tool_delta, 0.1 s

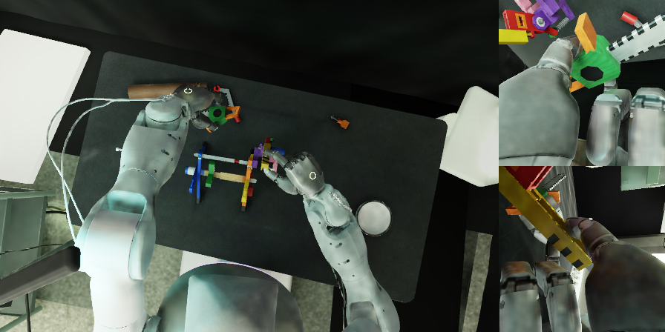R 37 1038 62, -81 42 41, -12 57 -81, 16, tips -46 -84 196, -44 -107 196, -27 -79 96, -7 -82 91, 12 -87 82. L -97 1066 181, 25 94 -24, 4 24 97, 41, tips -54 70 196, -54 124 197, -26 78 96, -7 82 92, 11 86 82. Camera 1287, 0 100 4, 100 0 0

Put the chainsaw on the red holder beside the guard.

R504499502500500500484t500500500m500500500r500500500 L500500500500500500459i500500500m500500500r500500500
